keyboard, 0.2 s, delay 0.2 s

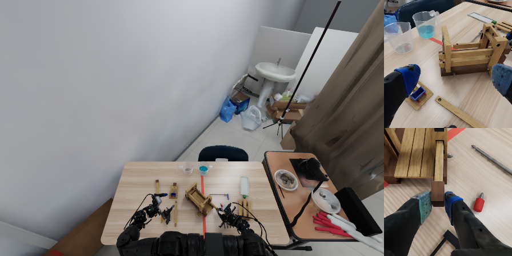R 186 1174 378, -60 52 61, 71 0 70, 13. L -131 1036 394, 79 21 57, 59 0 -81, 79. Camera 1221, 0 71 71, 100 -1 0

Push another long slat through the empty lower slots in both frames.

R> a4 w4 x13
